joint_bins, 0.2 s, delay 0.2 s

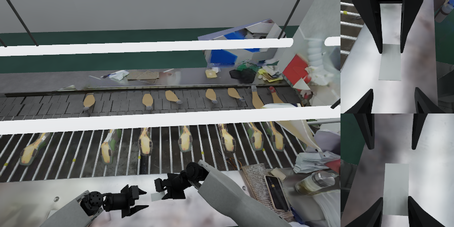R joints -8 -23 47 97 21 -22 65, 342 87 118, -19 62 -76, 97 23 -5, 30. L joints -16 54 -30 -106 14 1 39, 320 164 128, 16 -80 -57, -98 -21 2, 50. Torso joints -170. Base. Camera 157 62 900, 63 -1 -78, -1 -100 0

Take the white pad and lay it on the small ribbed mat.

128 127 129 127 127 128 127 57 128 128 128 128 128 128 128 146 128 128 128 128
